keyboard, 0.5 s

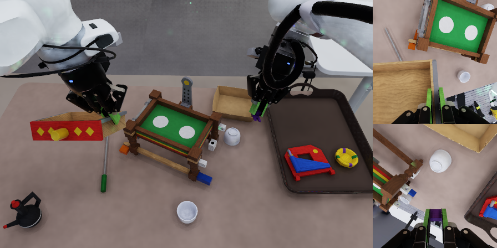R 198 591 525, -31 83 -47, 90 41 12, 22. L -165 482 407, 22 98 0, 97 -21 -15, 13. Camera 743, 0 78 63, 100 0 0

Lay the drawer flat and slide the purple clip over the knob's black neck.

R> d3 r12 s22 i1 q9 j6 x22 L> d51 r1 s17 i9 e3 x13
